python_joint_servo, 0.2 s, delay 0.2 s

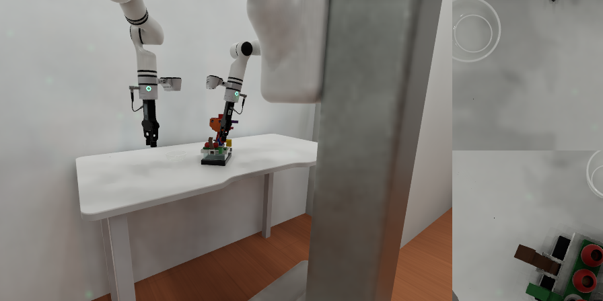R joints 77 107 -145 -73 68 65 14, 294 54 105, 7 20 -98, 92 -39 -1, 25. L joints -44 -65 -38 -81 -83 66 233, 316 327 114, -1 2 -100, -100 -5 1, 30. Camera -428 576 273, 78 -58 -24, -60 -80 0
right.servo_j([1.339, 1.871, -2.527, -1.269, 1.180, 1.134, 0.241])
right.gripper.move(0.025)
left.servo_j([-0.769, -1.132, -0.662, -1.411, -1.440, 1.156, 4.072])
left.gripper.move(0.030)

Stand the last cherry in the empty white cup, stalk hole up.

right.servo_j([1.331, 1.891, -2.541, -1.242, 1.170, 1.111, 0.230])
right.gripper.move(0.023)
